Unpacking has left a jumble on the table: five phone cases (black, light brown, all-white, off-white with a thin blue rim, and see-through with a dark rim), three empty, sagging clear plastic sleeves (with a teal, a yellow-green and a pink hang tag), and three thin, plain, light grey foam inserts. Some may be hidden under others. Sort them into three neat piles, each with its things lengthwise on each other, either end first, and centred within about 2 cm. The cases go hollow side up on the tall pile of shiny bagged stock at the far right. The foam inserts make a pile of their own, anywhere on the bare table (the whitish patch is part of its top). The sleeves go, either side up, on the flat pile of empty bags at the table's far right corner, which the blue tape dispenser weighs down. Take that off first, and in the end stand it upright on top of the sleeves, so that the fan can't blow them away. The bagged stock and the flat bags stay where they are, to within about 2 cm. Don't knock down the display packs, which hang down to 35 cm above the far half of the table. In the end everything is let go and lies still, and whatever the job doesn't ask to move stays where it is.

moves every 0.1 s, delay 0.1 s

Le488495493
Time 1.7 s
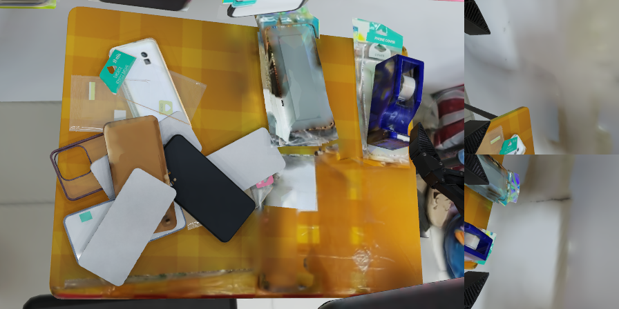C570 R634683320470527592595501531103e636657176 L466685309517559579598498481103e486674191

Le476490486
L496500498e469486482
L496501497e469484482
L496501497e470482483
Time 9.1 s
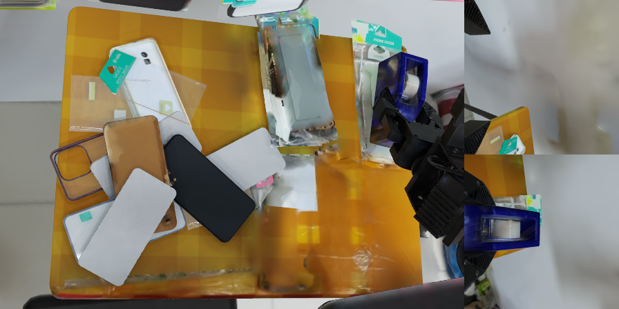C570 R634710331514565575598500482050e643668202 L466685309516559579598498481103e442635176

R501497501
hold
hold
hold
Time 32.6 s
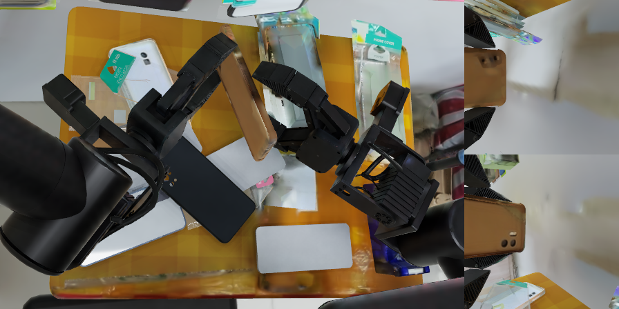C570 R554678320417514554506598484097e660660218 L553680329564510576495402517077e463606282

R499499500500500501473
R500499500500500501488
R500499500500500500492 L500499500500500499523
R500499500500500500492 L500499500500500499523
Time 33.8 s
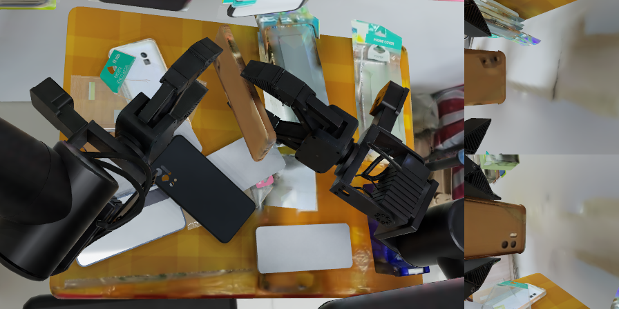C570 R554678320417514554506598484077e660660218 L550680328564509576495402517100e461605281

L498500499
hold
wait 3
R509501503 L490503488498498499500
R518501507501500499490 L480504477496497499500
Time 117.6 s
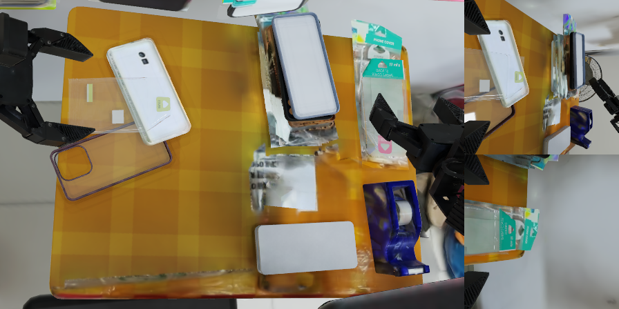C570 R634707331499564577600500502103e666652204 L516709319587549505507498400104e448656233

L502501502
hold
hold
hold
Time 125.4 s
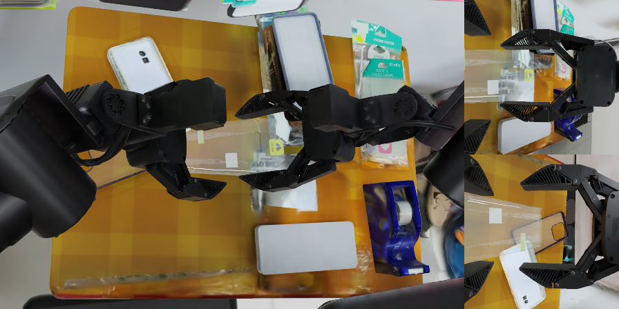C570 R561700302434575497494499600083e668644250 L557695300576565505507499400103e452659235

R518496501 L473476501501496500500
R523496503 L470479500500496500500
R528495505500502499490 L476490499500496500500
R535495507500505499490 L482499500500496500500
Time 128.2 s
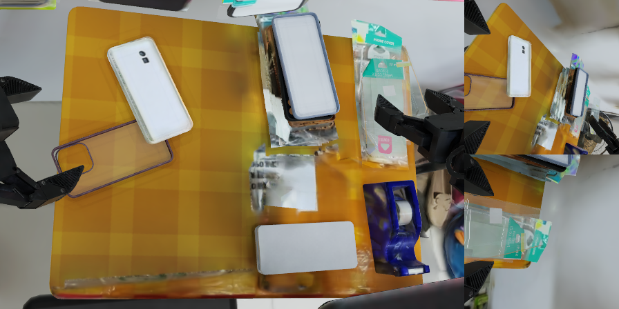C570 R632708330492576565599499514083e685610235 L504690302567562541552501414104e440645194

R502527504501507501490 L484502499500496500500
R502523503500505500490 L487502499500497500500
R500515501500503501490 L492502499
R500505502 L490502500499497500500
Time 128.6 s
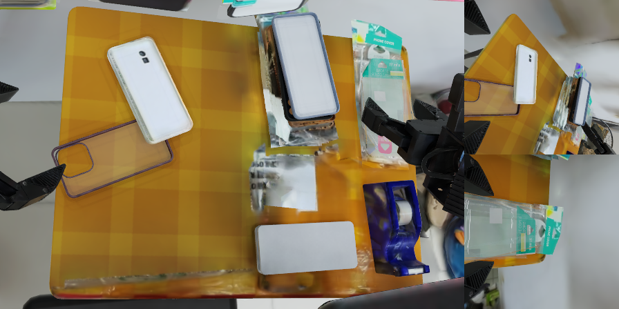C570 R634718331499576565600499503083e683625231 L498690302565562544556501417104e441645190

R500502501 L488501500500496500500
R499503500 L487501500500496500500
L492502499
R499500500499500500521 L493501499
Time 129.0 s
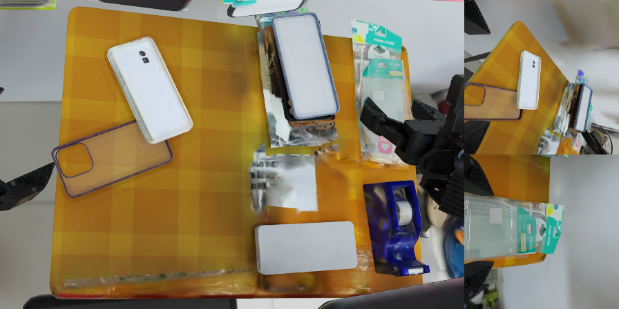C570 R634719331499575566600500502083e682627231 L495691302563562547559501419104e442645188

R499499501500500500521 L493501499499498500500
R499498502500500500518 L492501500
R499499501500500500508 L493501500500498500500
L493501500
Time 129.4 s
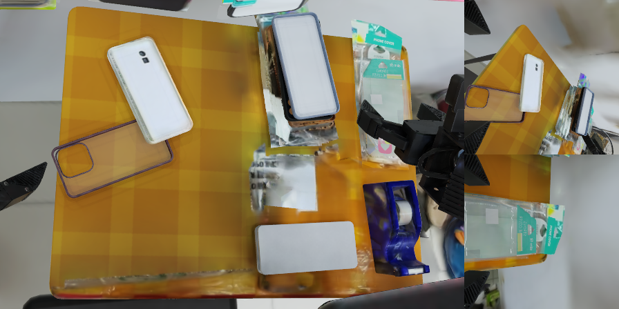C570 R634719331499576565600500502103e682627231 L492691302562562548561500421104e442645187

L493501500500498500500
L494501500
L497500500
hold
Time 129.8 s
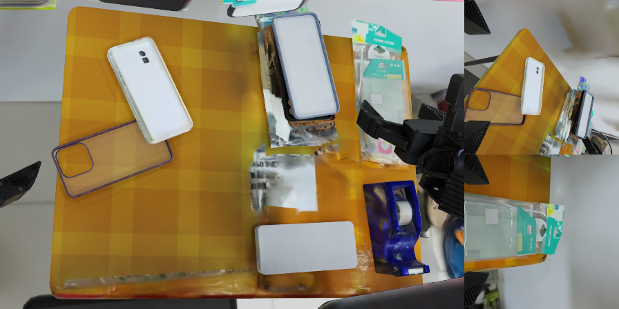C570 R634719331499576565600500502104e682627231 L491691302562562549562500422104e443645186

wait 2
R500490498
R500480497
R493466493501498500500
R485459486
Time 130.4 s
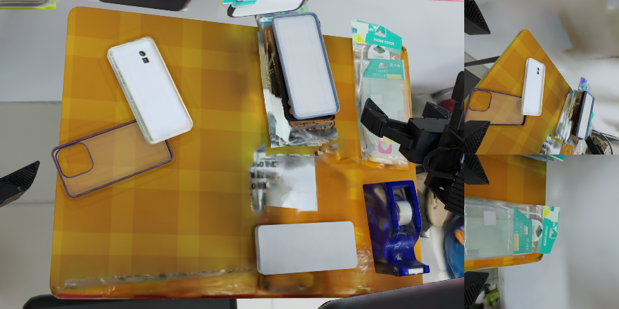C570 R633714330498576565600500502104e684622232 L490691302561562549562500422104e443645186

R475468488501496500500
R468480493501495500500
R466485496501496500500
R477487501
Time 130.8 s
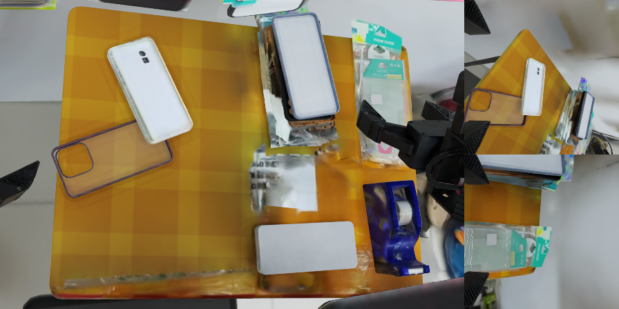C570 R623703326496575566600499507104e685615234 L490691302561562549562500422104e443645186

R477487501502497501500
R473486500501497500500
R464482499502496501500
R476487501502498502500
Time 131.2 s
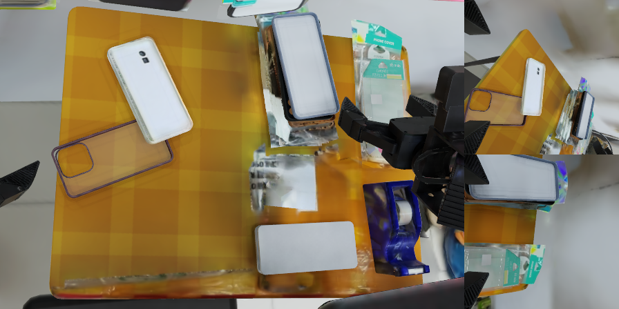C570 R613698326494574567599499511104e683624234 L490691302561562549562500422104e443645186

R477489500501498502495
R472487498501497500495
R463483498502495501500
R476488500501497501500
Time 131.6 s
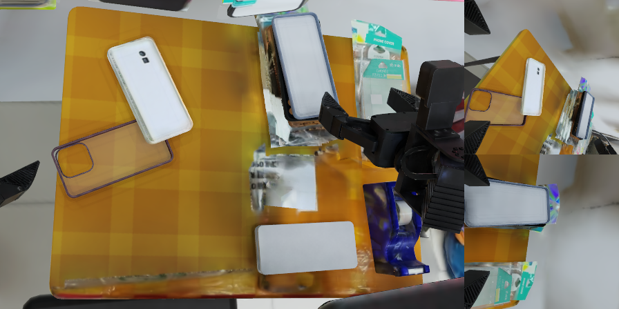C570 R603693325491573568599499514100e679633235 L490691302561562549562500422104e443645186

R476491499501498501500e486523506
R470492498501497501500e481529508
R461491497501495502500
R476494499501497501500
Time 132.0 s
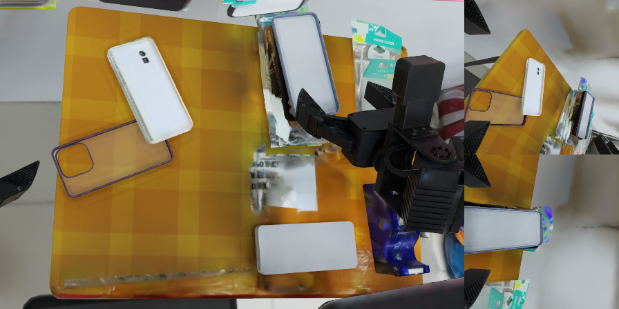C570 R592690325487572568598500519099e673642239 L490691302561562549562500422104e443645186

R475499499501497501500
R470503498501497500500
R461505496501496501500
R476503498501497501500
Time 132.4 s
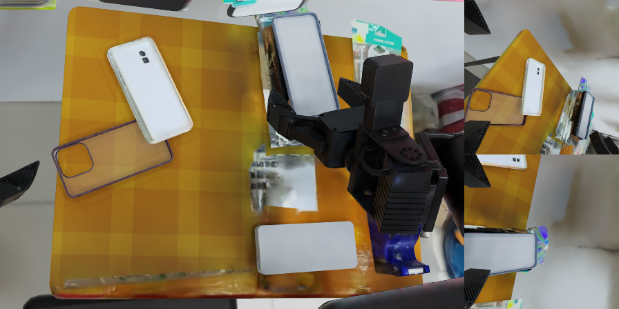C570 R580689325484571569597500523099e666650243 L490691302561562549562500422104e443645186

R477508497500497500500
R473513498501497500500
R464516495500496501500
R478511496
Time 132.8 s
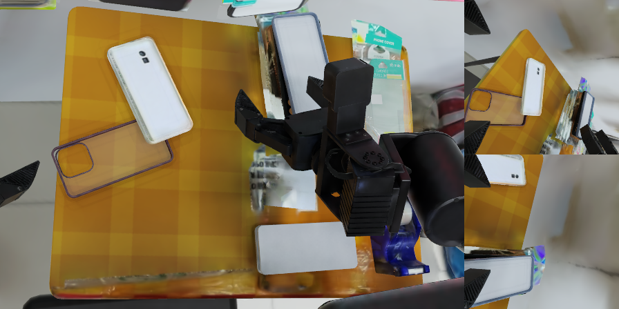C570 R570692324481569569596500527099e658657246 L490691302561562549562500422104e443645186

R478511497500497500500
R473515499501497500500
R465520494500496501500e473518499
R479513496e482512497
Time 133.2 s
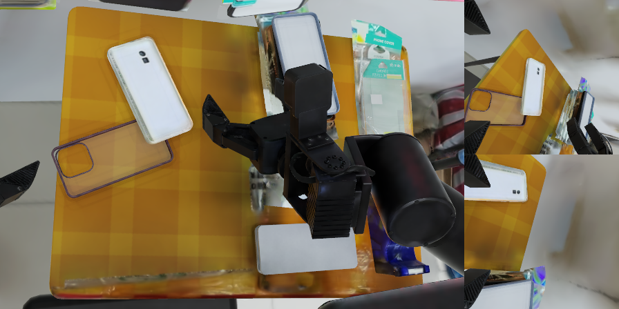C570 R559697324478568569595500531099e651662247 L490691302561562549562500422104e443645186

R478514495499497500500
R473516497500497500500
R468518494500496500500
R479512496
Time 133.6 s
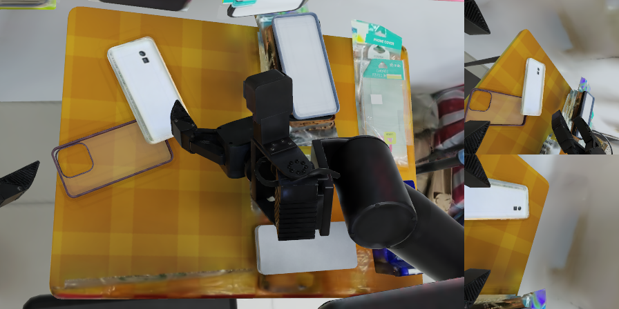C570 R549702323475568569594500535099e643666247 L490691302561562549562500422104e443645186

R483510497500498500500
R483509499501498501500
R483510497
R487509497500498500500
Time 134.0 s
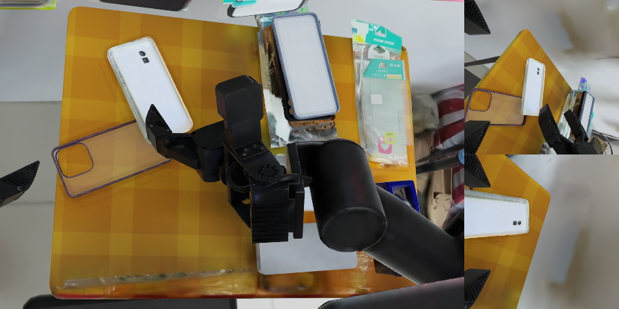C570 R542706322473567569593500537099e638668248 L490691302561562549562500422104e443645186

R490507498
R492505499
R492505499
R493505499500499500500
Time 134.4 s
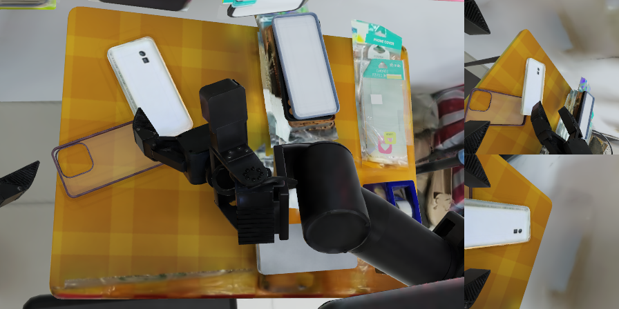C570 R538708322472567569592500539099e635669249 L490691302561562549562500422104e443645186

R493505499
R493504499
R495503499
R499502499
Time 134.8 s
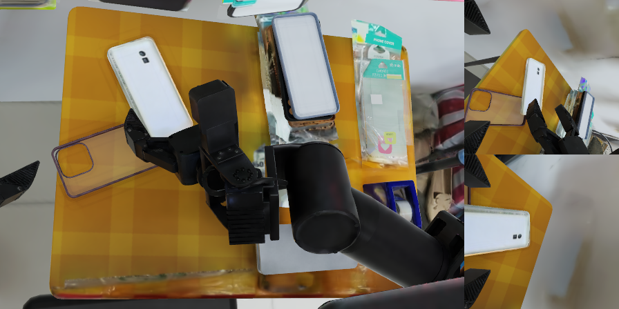C570 R535709322471567568592500539099e633670249 L490691302561562549562500422104e443645186

hold
hold
R498507506500499500500
R496512512
R496518517499499500495
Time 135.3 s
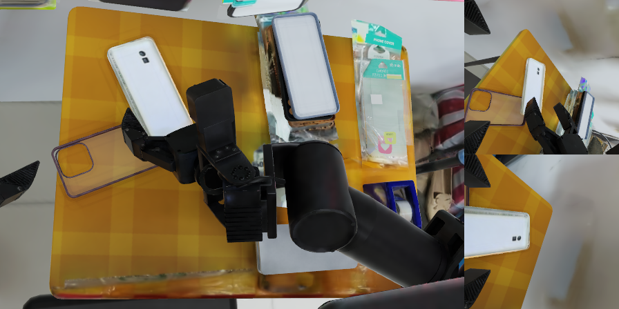C570 R535711323470567568592500540099e633670250 L490691302561562549562500422104e443645186

R494520519499498500495
R497521514500499500495
R499521506
R500516499
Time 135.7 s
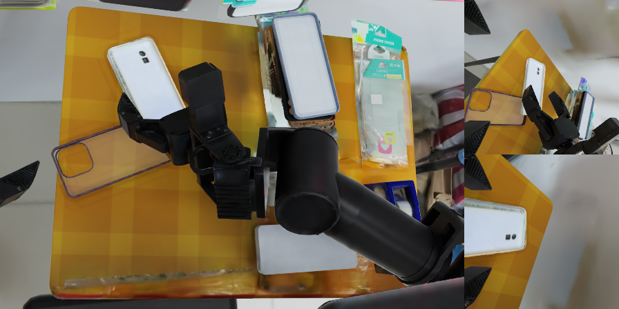C570 R533718330469566568591500542094e631669252 L490691302561562549562500422104e443645186

R500511497
R499504498499500500473
R500503498499500500473
R500502499499500500478
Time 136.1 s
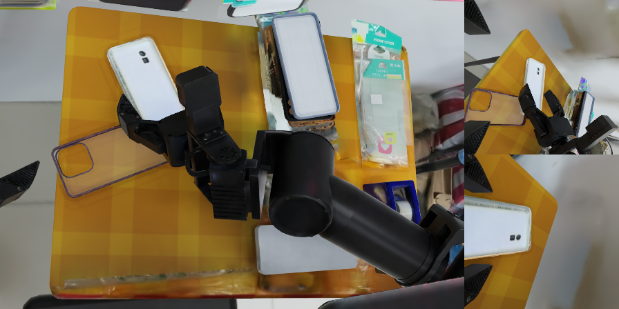C570 R533721330469567568591501542082e630669252 L490691302561562549562500422104e443645186

R501502499500500500491
R501493499500500499492
R501484499499500499492
R500470501500500500492
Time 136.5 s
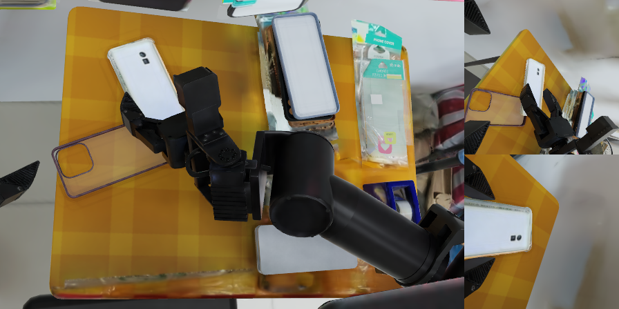C570 R533720329469568567591500542075e630669252 L490691302561562549562500422104e443645186

R499461504
R499474503
R499489503
hold
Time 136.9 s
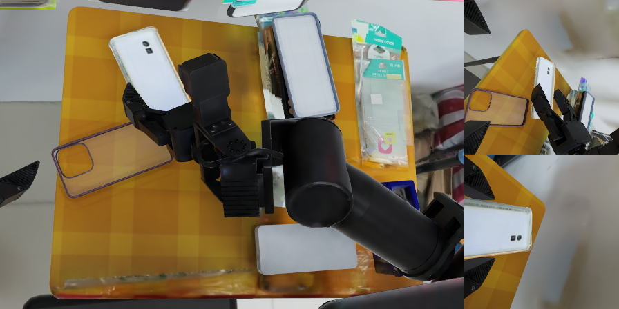C570 R533710329469567567591500542075e631668254 L490691302561562549562500422104e443645186

hold
R511494503501502501490
R522488505501503501490
R531485506501505500490 L503503499
R533483507502505500490 L506506499500502500500
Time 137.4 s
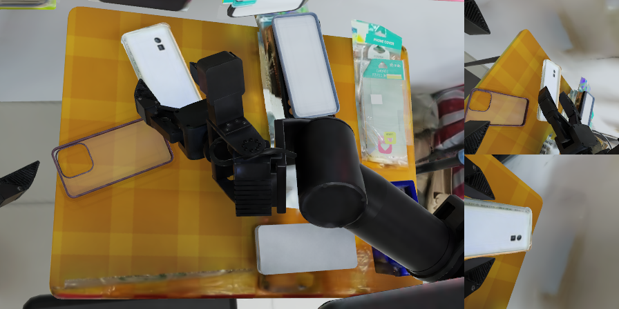C570 R538706330471567569592500539075e634667253 L490691302561562549562500422104e443645186

R530484506502504500490 L508507499
R532486506501505500490 L507507499499502500500
R533485506501505501490e518497489 L508506499499502500500
R531487506502505501490e517497488 L507506500500502500500
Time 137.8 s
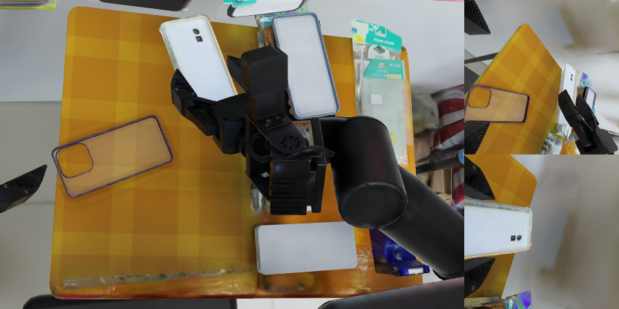C570 R551700332475565572594500533075e642665251 L493693302563562547560500420104e443646187

R532490505501505501490 L510508500500503500500
R535491505501505500490 L512511499500504501500
R535491507502505500490 L512510499500503501500
R534495506502505500490 L512510499499503500500
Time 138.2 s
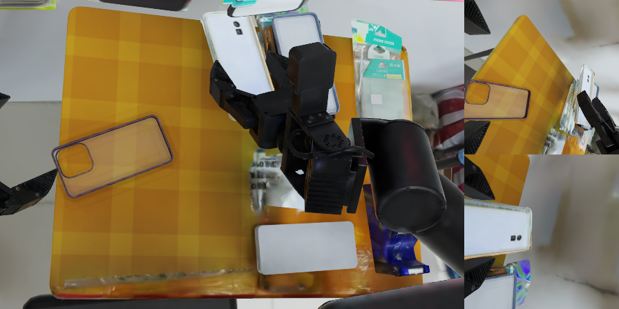C570 R564695334479563575596500527075e650663246 L497697301564562545557500418104e442646189

R535498506501505500490 L513511499499504500500
R534499505501505500490 L511510499500504501500
R534499506501505500490 L512510499500503501500
R536501505501505500490e518491482 L513511499500503500500
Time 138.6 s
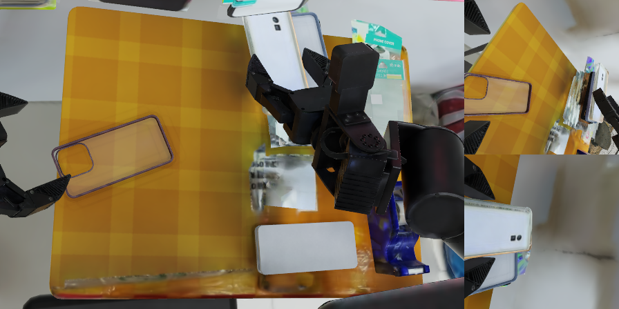C570 R577694337484562577598500520075e658658242 L501701301566563541553500415104e441646191

R534501505501505500490e516491483 L512510499500504500500
R526513503501504500490 L512511499499504500500
R518521502 L514511499499504501500
R513523499 L512509499500503500500
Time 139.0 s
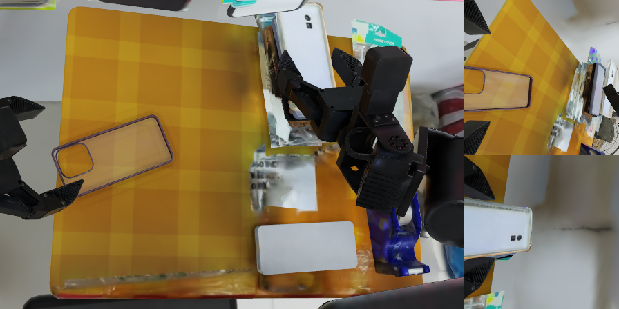C570 R588696339488559580599500514075e663655236 L506705300567564538549499413104e441647194

R507514498 L511509500500503500500
R502507499 L511511500500503501500
R500505499 L511509499500503501500
R500504499 L507505500
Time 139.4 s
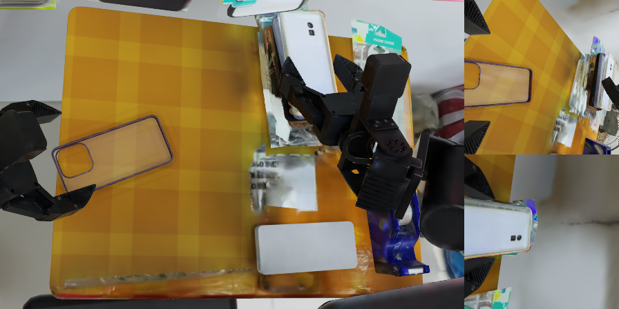C570 R591700339489560579599499514075e664655234 L511709299568564535545500411104e441649197

R499502499500501501524 L505505500500502500495
R499501499500501501524 L505505500500502500495
R500502499500500500519 L506505499500502500495
R500501499500500500508 L506504499
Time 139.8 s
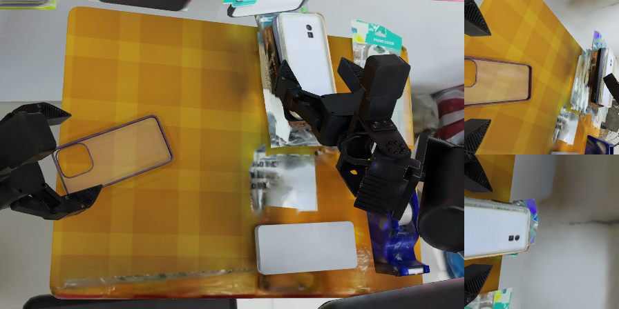C570 R591701339489560579599500513093e664655234 L513710299569564533543500410100e441650199

L505505499500502500500
L505505499
L505504499
L504502500
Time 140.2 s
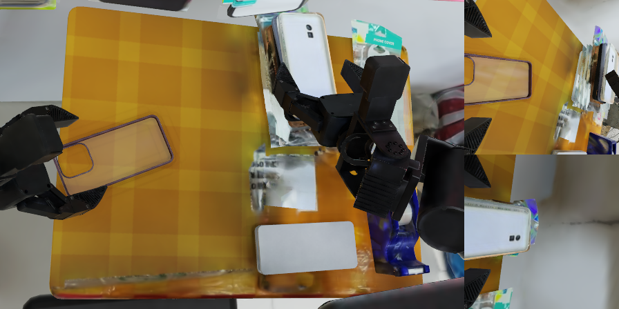C570 R591701339489560579599500513098e664655234 L515712299570564532541500409098e442651200

hold
hold
hold
hold
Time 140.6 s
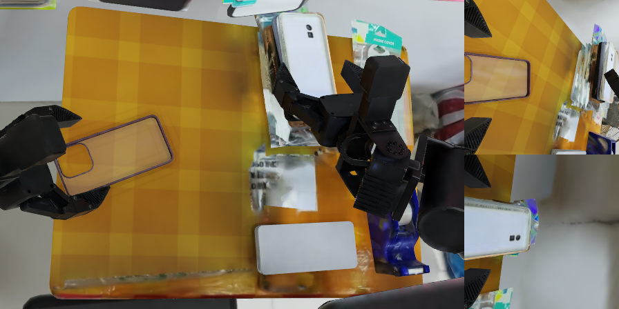C570 R591701339489560579599500513098e664655234 L515712299570564532541500409098e442651200

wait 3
L505511502500501500500
L511523504
L510524503
L506520502
L502513501
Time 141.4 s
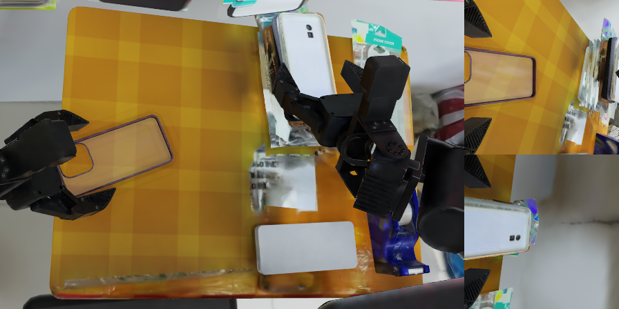C570 R591701339489560579599500513098e664655234 L518720300570565531540500409098e445654202

L502507500
L501501501500501500469
L500500501500501500469
L500499500500501500474
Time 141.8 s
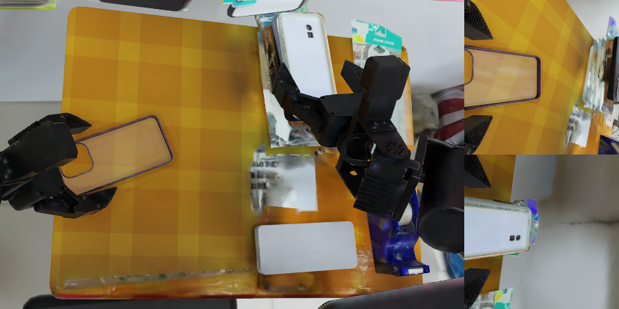C570 R591701339489560579599500513098e664655234 L518723300570565531540500409087e446656203

L500499499500500500488
L500491499500500500492
L500482499500500500492
L499469501501500500492
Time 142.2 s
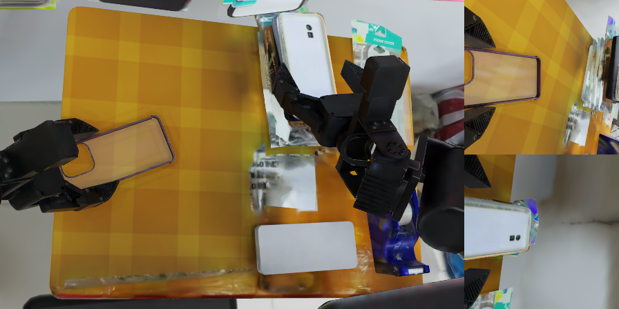C570 R591701339489560579599500513098e664655234 L519721300570565530540499408076e445655203

L499464501
L499476501
L500491500
hold
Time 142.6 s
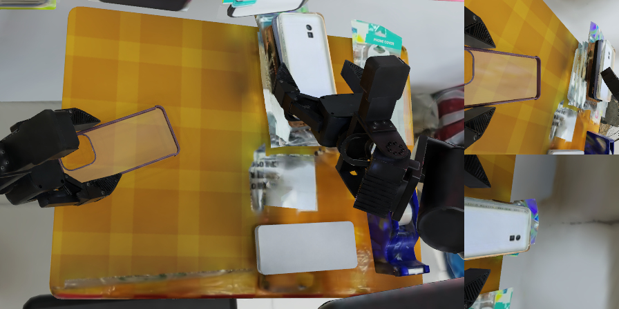C570 R591701339489560579599500513098e664655234 L518711300570565531540500408076e442652202

hold
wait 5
R500490499 L505498500500502500490
R501479498 L510496499500505500490
R500470492501496499500 L515494499500507500490
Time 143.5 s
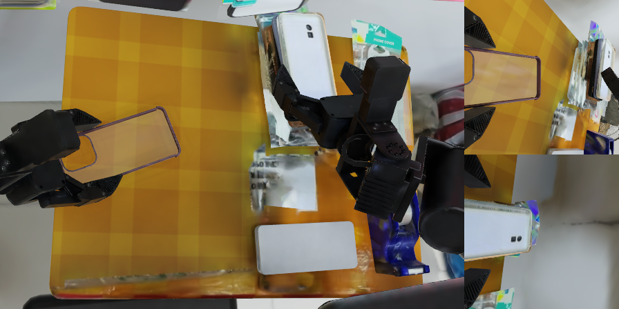C570 R590699337489561579599501513098e665654234 L519711300570564530539500408076e442652203

R499467485501493499500 L517494499500508500490
R499475486501494499500 L514495500500506500490
R496488484501489499500 L515495500500506500490
R491497479500482500500 L518494499500508500490
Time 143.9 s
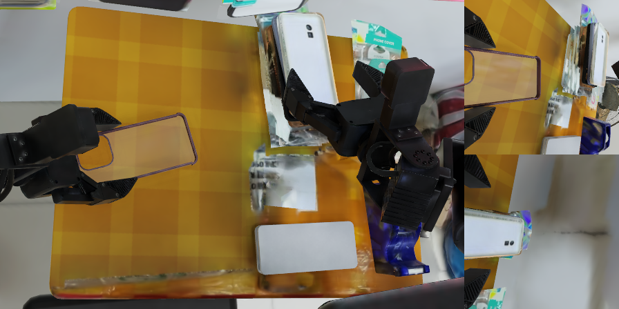C570 R589689332482560578597500523098e671647234 L525709299573565523530499405076e442653208

R492499476500480499500 L522491499501510500490
R492499476500481498500 L521491500501509500490
R491499476500481499500e516469496 L521492500501509500490
R491499477500480499500 L522492499501509500490
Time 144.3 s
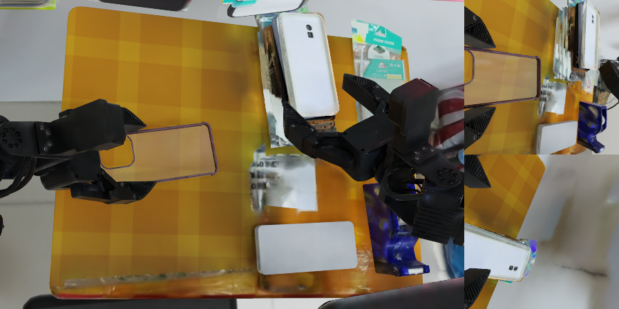C570 R583688323461560570587500549098e679634232 L533706298575565514518499402076e443655215

R492500476499481499500 L522492500500509500490
R491499476500481498500 L522492500500509499490
R491499476500480499500 L522491501501509499490
R490499476500480499500 L521492499501510500490
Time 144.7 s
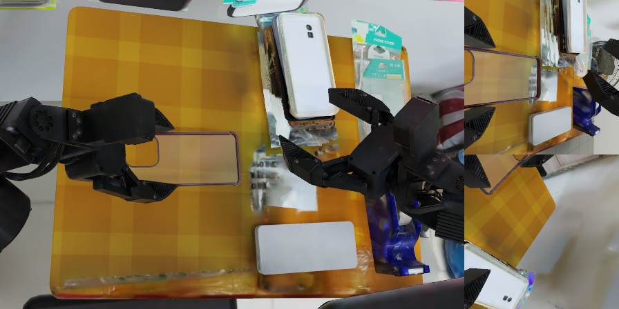C570 R578687312443561555570500572098e683623232 L541703297577564504506499400076e446657222

R492500478500481498500 L522491499501510500490
R491499478500481499500 L521492500501509500490
R496499489500489500500 L514495501500505500490
R497500490500491499500 L512496501500505500490
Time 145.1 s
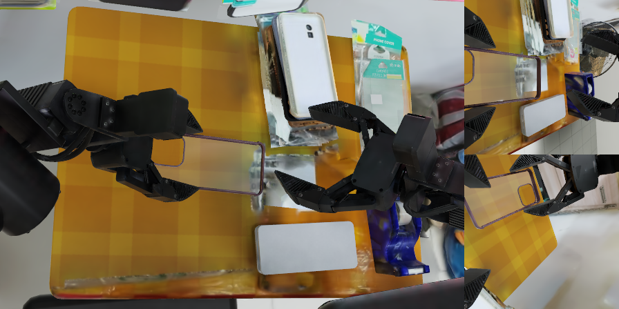C570 R573687303431561538548500588098e685616234 L549700296577564495494500400076e450659229

R494500487500488499500 L512496499500506500490
R494499487500488500500 L514495499501506500490
R497498495501494500500 L509497500501503500490
R498499496501495500500 L507497500500503500490
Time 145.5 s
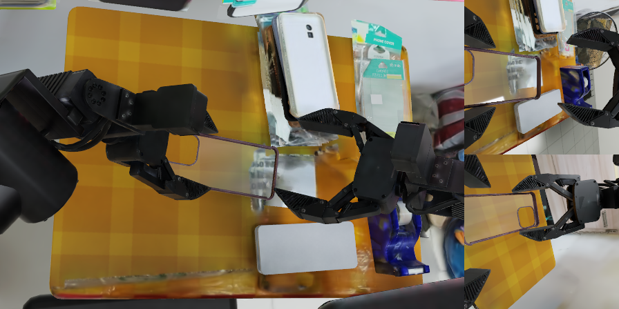C570 R571687298426562527535500594098e685616234 L553699295576564491488500401076e452660234

R497499494500494500500 L506498499500503500490
R497499494500494500500 L507498500500503500490
R498499496500495500500 L506499499
R498500497500496500500 L506499499500503500490
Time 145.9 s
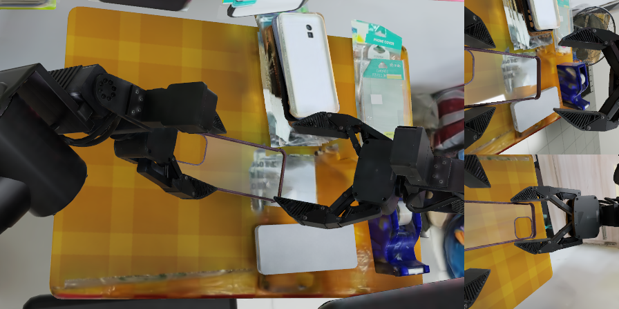C570 R570686295424561521527500596098e685617234 L555698295576564488484500401076e453660236

R498500497500496499500 L506499499500503500490
R498500496500496499500 L506498500500503500490
R498498498501496500500 L505499499
L503500500
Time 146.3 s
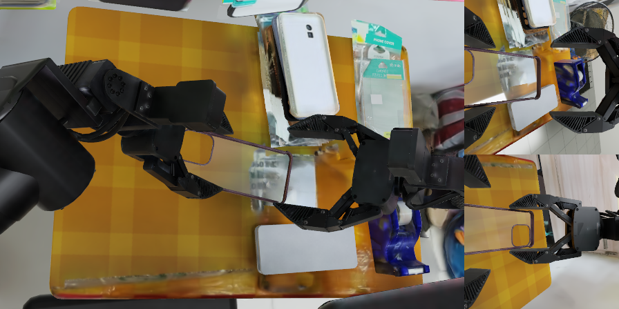C570 R569687293423562516521500598098e684619234 L557697295576564485481500402076e455660238

hold
hold
hold
hold
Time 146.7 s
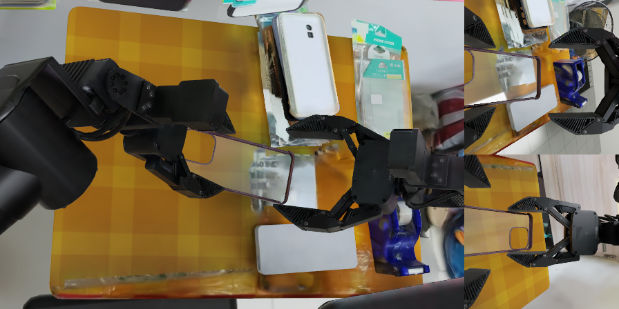C570 R568686293423562516520500598098e684620234 L557697295576564485481500402076e455661238

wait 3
R495506502
R490511504
R484516505
R482519506
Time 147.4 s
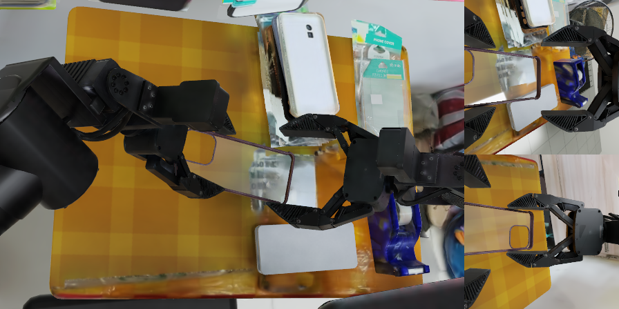C570 R566690294423562516519499598098e682627234 L558697295575564485481500402076e455661239

R487519503
R493517501
R498512500
R499507500
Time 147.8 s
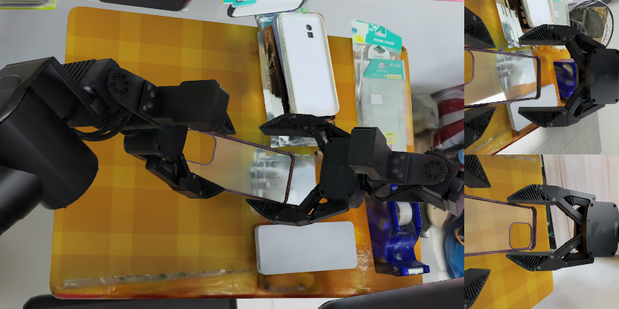C570 R562697295423562516520499598098e678637234 L558697295575564485481500402076e455661239

R500503500500500500470
R500501500500500500470
R500500500500500500474
R500499500500501500489
